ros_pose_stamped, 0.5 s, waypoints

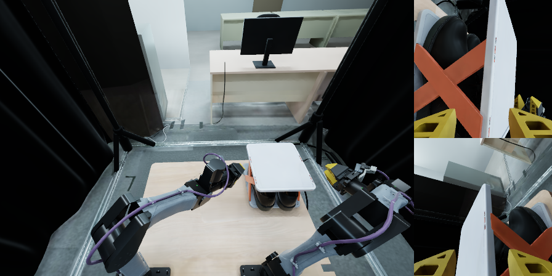R 318 -519 206, 91 39 -17, -2 -36 -93, 38. L 330 -154 187, 53 -76 -37, 11 -37 92, 39. Camera -57 -24 796, 70 0 -71, -2 -100 -2
right_pose: {position: {x: 0.3178, y: -0.5187, z: 0.2061}, orientation: {x: -0.698, y: 0.314, z: -0.437, w: 0.473}}
right_gripper: {position: 0.0381}
left_pose: {position: {x: 0.3304, y: -0.1539, z: 0.1868}, orientation: {x: 0.804, y: 0.201, z: 0.201, w: 0.522}}
left_gripper: {position: 0.0388}

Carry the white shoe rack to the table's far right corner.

finished: true
